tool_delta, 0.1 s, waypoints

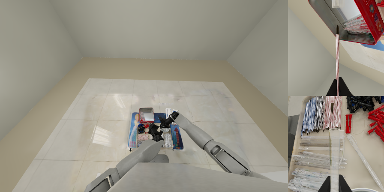R 183 895 256, -64 69 -33, -7 38 92, 9. L 70 819 266, -22 58 79, -53 61 -59, 2. Base. Camera 1029, 0 80 60, 100 0 0

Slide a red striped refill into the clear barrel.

R500500500499498499491 L499501502500500500498 B500500501
